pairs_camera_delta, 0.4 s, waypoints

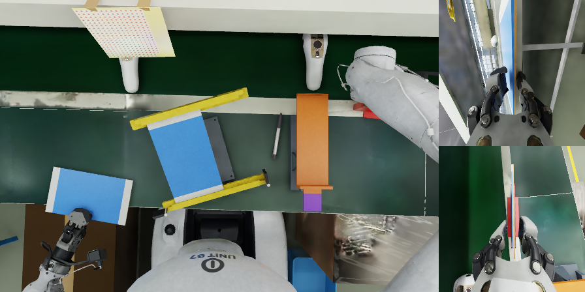R 495 -116 786, 77 11 63, -12 99 -3, 24. L -413 207 957, 40 -88 27, -3 28 96, 17. Camera 962, -1 -3 -100

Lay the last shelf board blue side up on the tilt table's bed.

R: position x=+0 y=+0 z=+0 grip=+1 | L: position x=+0 y=-2 z=-1 rotation rx=+0.1 ry=-0.1 rz=+0.0 grip=-17
